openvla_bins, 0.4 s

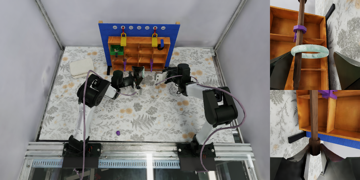R 203 -125 1070, -49 -42 76, 1 -88 -48, 21. L 45 -102 1091, 93 -25 26, -1 71 71, 85. Camera 981, 0 -50 -87

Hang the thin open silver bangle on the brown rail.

127 128 128 128 128 127 24 96 150 97 114 120 125 255
